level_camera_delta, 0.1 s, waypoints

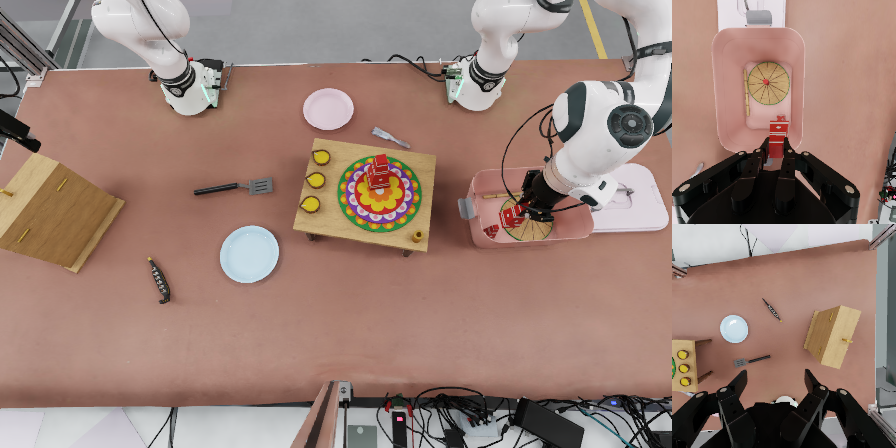R -614 532 353, 3 100 0, -99 3 12, 89. L 459 805 331, 3 100 1, 6 1 -100, 26. Camera 1046, -2 94 34, 100 2 0

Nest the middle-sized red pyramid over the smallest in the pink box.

L499530504500498503474
